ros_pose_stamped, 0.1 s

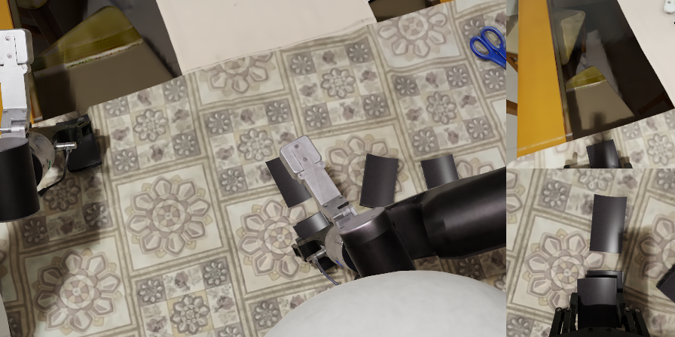R 311 -85 47, 32 9 -94, 28 -96 0, 48. L 541 251 99, 56 -8 -82, -14 -99 0, 69. Camera 110 61 1080, 30 -7 -95, -23 -97 0
right_pose: {position: {x: 0.3108, y: -0.0850, z: 0.0466}, orientation: {x: -0.975, y: -0.140, z: -0.169, w: 0.023}}
right_gripper: {position: 0.0475}
left_pose: {position: {x: 0.5408, y: 0.2505, z: 0.0990}, orientation: {x: 0.952, y: -0.068, z: 0.297, w: 0.019}}
left_gripper: {position: 0.0689}

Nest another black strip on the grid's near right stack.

right_pose: {position: {x: 0.3113, y: -0.0930, z: 0.0446}, orientation: {x: -0.975, y: -0.138, z: -0.170, w: 0.023}}
right_gripper: {position: 0.0360}
left_pose: {position: {x: 0.5409, y: 0.2505, z: 0.0991}, orientation: {x: 0.952, y: -0.069, z: 0.297, w: 0.019}}
left_gripper: {position: 0.0688}
